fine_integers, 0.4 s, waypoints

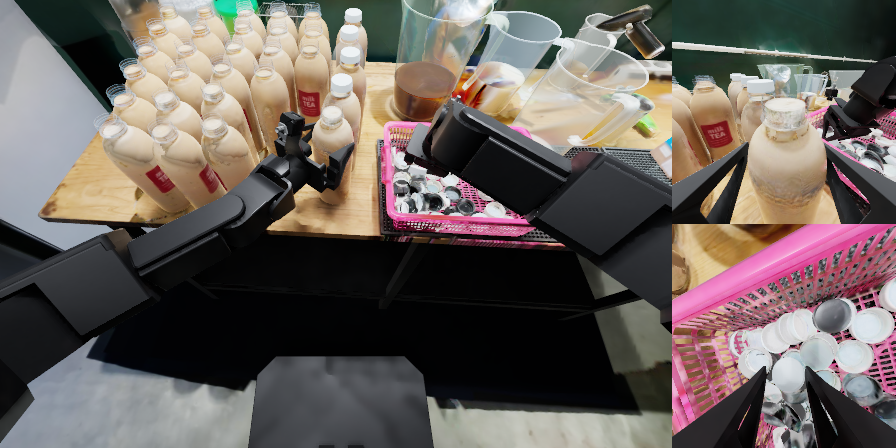R 630 -164 59, 37 5 -93, -36 -91 -19, 43. L 604 29 157, 78 -62 0, -62 -78 -1, 80. Base. Camera 218 23 508, 50 -1 -86, 0 -100 1
63007,-16380,5938,-29078,5946,-5395,4346,60355,2867,15742,18306,-6444,18410,8050,0,0,0

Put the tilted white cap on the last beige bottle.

62872,-16706,5690,-29137,5885,-5251,2488,60271,2769,15768,18280,-6352,18552,4968,0,0,-8
